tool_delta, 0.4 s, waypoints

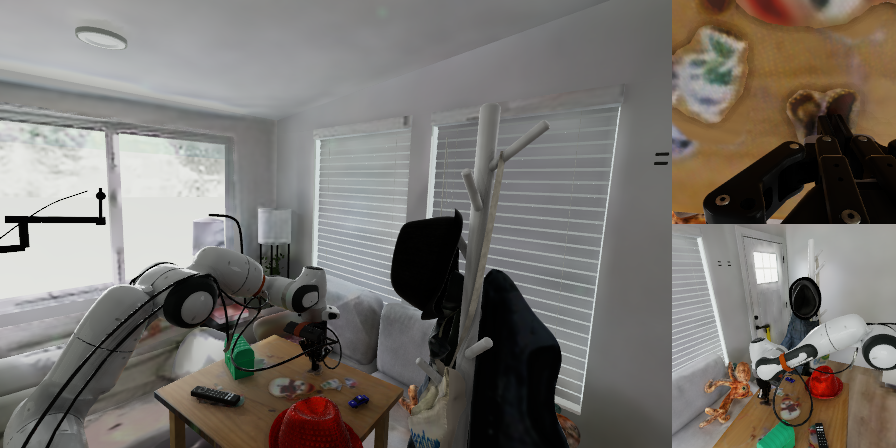R -52 630 1075, 0 100 -2, -86 1 51, 7. Camera 647, 0 12 99, 100 -3 0

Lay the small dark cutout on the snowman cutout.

R514493493499499498560
